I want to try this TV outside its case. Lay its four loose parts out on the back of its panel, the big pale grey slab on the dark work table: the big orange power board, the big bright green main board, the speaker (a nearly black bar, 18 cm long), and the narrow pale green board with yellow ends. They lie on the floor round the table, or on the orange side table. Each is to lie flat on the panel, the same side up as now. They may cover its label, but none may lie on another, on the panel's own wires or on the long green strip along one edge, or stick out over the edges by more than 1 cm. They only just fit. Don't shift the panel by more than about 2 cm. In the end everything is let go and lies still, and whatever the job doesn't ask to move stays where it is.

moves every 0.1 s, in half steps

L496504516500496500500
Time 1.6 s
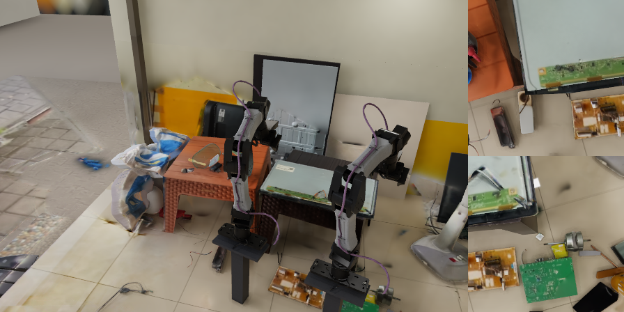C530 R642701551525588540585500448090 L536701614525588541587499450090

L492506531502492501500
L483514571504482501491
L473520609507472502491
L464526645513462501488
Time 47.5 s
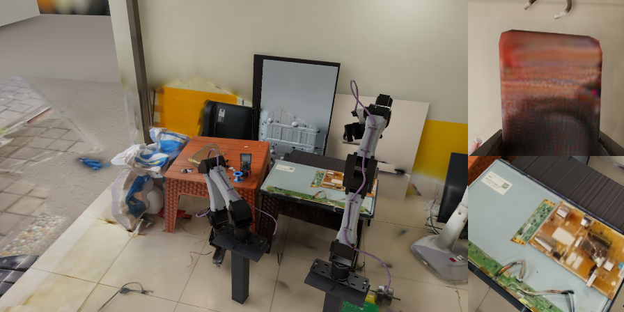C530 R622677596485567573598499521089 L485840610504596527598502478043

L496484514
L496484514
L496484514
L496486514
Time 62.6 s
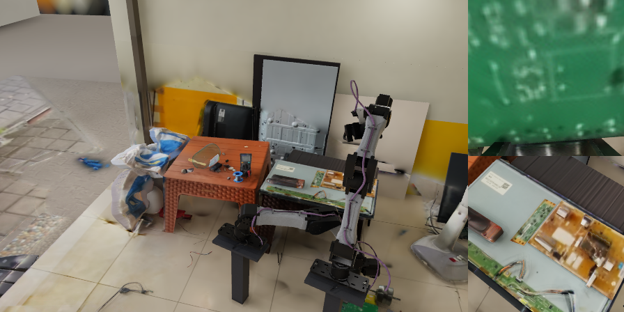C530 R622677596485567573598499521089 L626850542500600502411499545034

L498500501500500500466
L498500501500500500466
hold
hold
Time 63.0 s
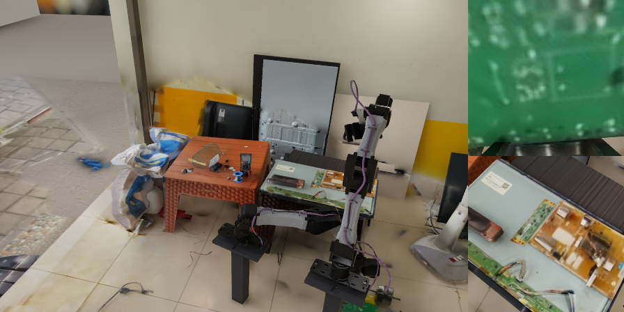C530 R622677596485567573598499521089 L626850542500600502411499545034

L507480494
L515460486501500496490
L509442479
L505430472
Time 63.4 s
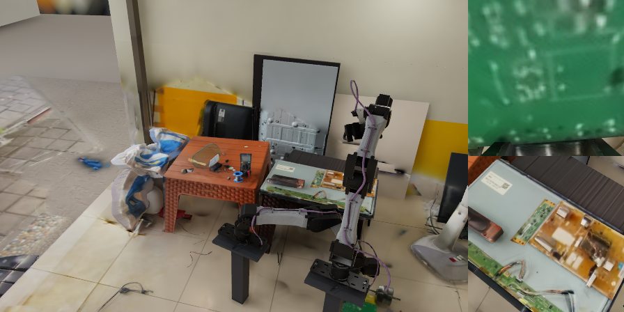C530 R622677596485567573598499521089 L624846541499600503411497546034

L506444478499500496490
L504464484
L503488495
L495498497
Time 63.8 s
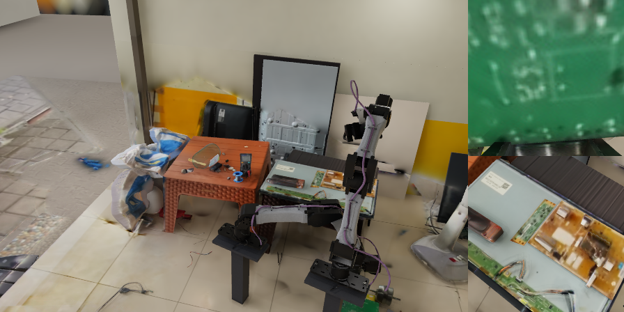C530 R622677596485567573598499521089 L624841539500600503411499546034

hold
L506498498
L506498498
L506498498
L504498499
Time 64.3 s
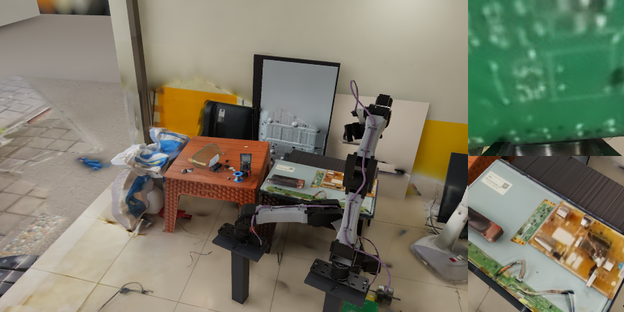C530 R622677596485567573598499521089 L624841539500600503411499546034

L506498498
L506498498
L504498499
L506498498
L504498499
L503498497
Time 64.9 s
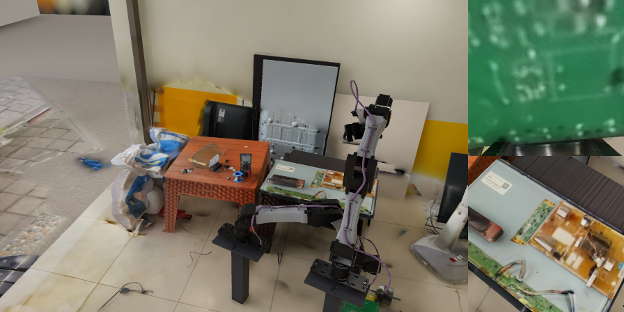C530 R622677596485567573598499521089 L624840539500600503411499545034

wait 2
L503476512500496500490
L505452524501494498490
L480422533504492499490
L456400542504490501490
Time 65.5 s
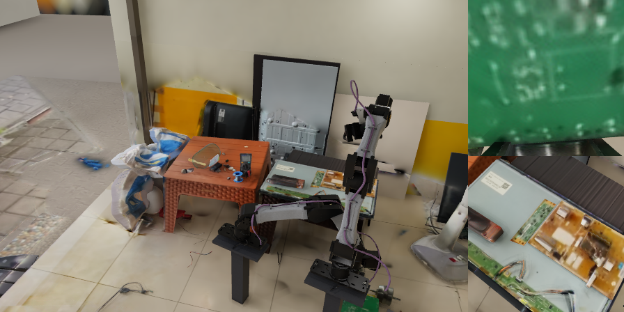C530 R622677596485567573598499521089 L622833540500600503410499544034

L431384551506488500490
L422380555508486500490
L410380556508486500490
L407382559508486500490
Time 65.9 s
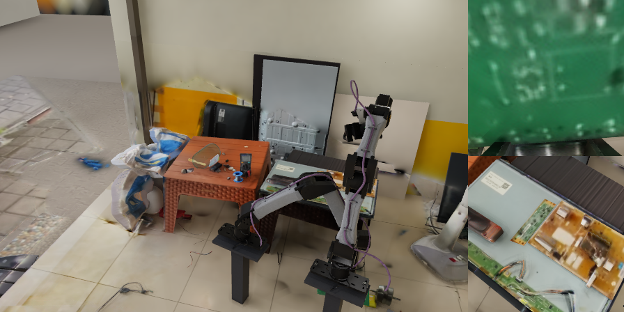C530 R622677596485567573598499521089 L609812548499600505407498538034

L403384562507486502490
L401386567505488503490
L400388565502486506490
L393390563500486508490
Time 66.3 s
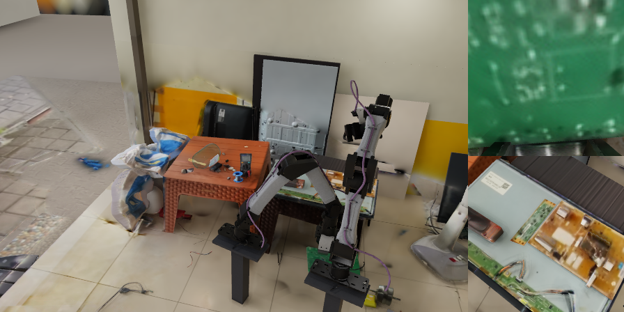C530 R622677596485567573598499521089 L597790558503600506404501528034

L391388557499484511490
L388386552497484513490
L401372547494476510490
L414362541491470507490
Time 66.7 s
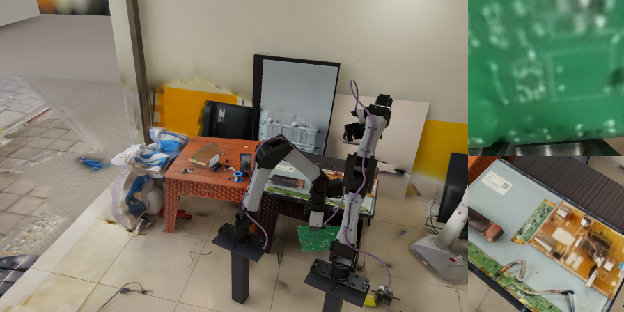C530 R622677596485567573598499521089 L586767568506600507401505515034

L413364531490460507490
L415366524486450508490
L420382527486436508490
L426398531484426511490
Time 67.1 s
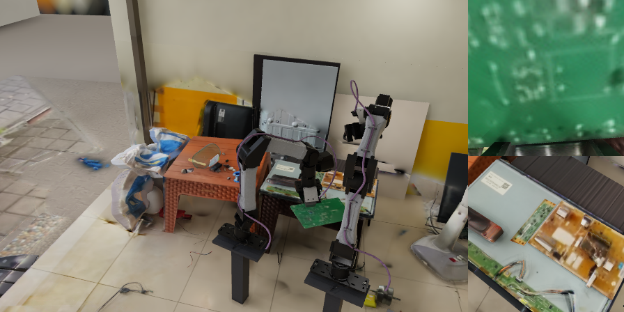C530 R622677596485567573598499521089 L577744576509599506401510489034

L441436541484418517490
L456464550483412521490
L469482559483408519490
L479492564486406516490
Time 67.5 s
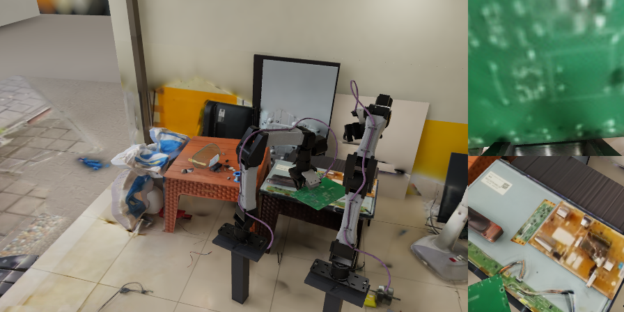C530 R622677596485567573598499521089 L572734586504600503415505447034

L486494568489406513490
L493492571490406509490
L498496575491406507490
L499502579493406506490
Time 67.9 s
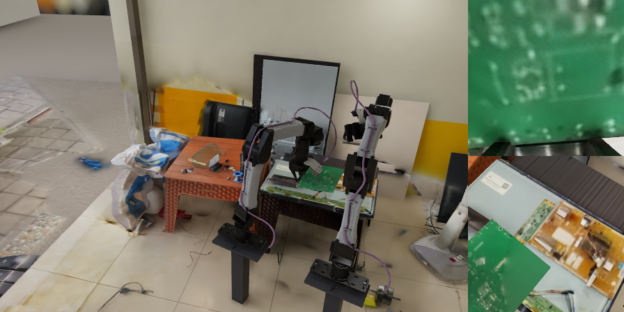C530 R622677596485567573598499521089 L572730599502600502449503414034

L501508579493404506490
L502512581495404504490
L502516582495404504490
L503518584495404504490
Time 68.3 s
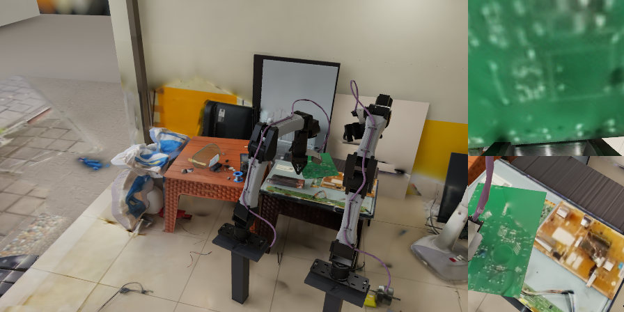C530 R622677596485567573598499521089 L572729613502600502494502400034

L505522586496404501490
L505526586498404501490
L503532584498402501490
L502536587499402502490
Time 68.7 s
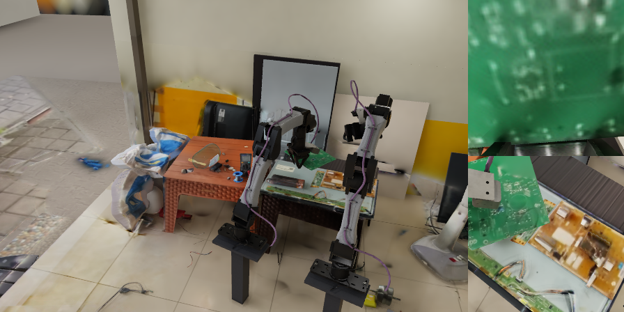C530 R622677596485567573598499521089 L573730626503600502541500409034

L499548585499402502490
L497558584499404504490
L492584569496416509490
L491604558495426512490
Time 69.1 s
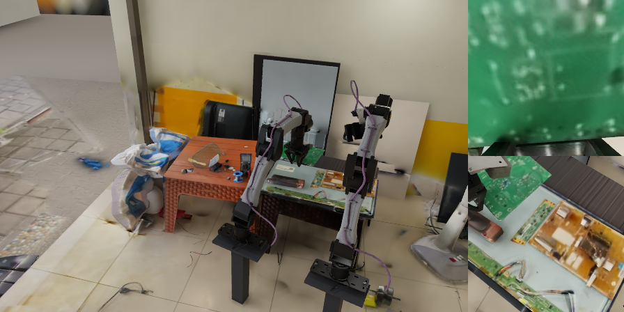C530 R622677596485567573598499521089 L573736636502600500576499435034

L493592543500448508490
L498572538509464502490
L498554532513480501490
L501538533514488498490
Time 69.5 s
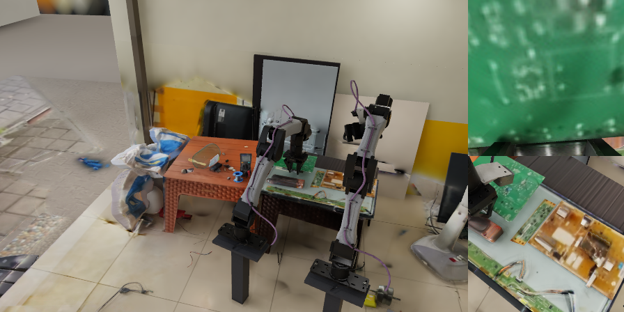C530 R622677596485567573598499521089 L572748637500600497586499450034

L501526535516494498490
L501524533515496500490
L497530526511498503490
L494536524505498505490
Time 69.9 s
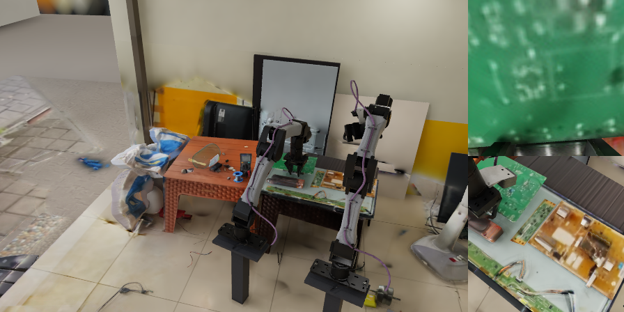C530 R622677596485567573598499521089 L574751639502600499587498451034

L493532521505498505490
L493528521506498507490
L491528519504498507490
L488528518504500507490
